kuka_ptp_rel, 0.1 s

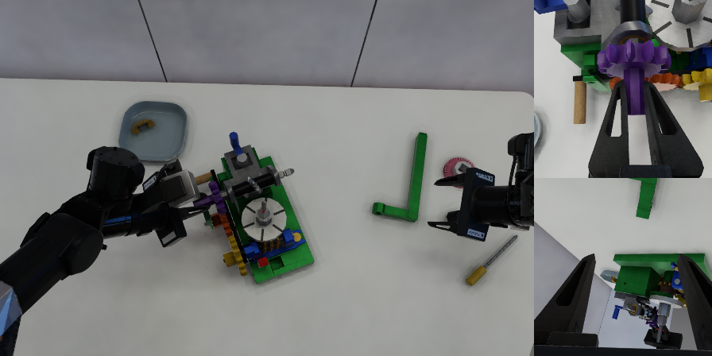R joints -6 103 -86 54 33 97, 346 -276 124, 29 49 -82, -96 18 -24, 66. L joints -24 96 -68 16 -26 38, 330 120 139, 38 -68 -63, -91 -39 -13, 16. Camera 71 4 894, 38 1 -93, 3 -100 0

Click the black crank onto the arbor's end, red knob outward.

R: PTP_REL {A1 -2.21, A2 1.27, A3 -0.83, A4 1.77, A5 1.18, A6 -1.49}
R: GRIP(67.2)
L: PTP_REL {A1 -0.11, A2 0.03, A3 -0.08, A4 0.01, A5 0.08, A6 -0.08}
L: GRIP(0.0)
